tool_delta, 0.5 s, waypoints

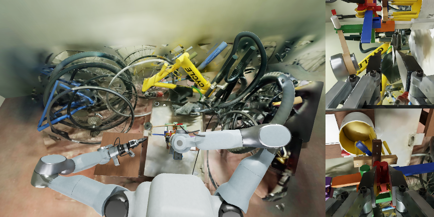R 37 960 275, -15 93 34, -99 -17 2, 16. L -132 1014 285, 92 -2 40, 0 100 3, 19. Camera 1187, -1 89 46, 100 1 0

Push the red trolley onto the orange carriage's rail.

R499486497501501499501 L500500500500500500499
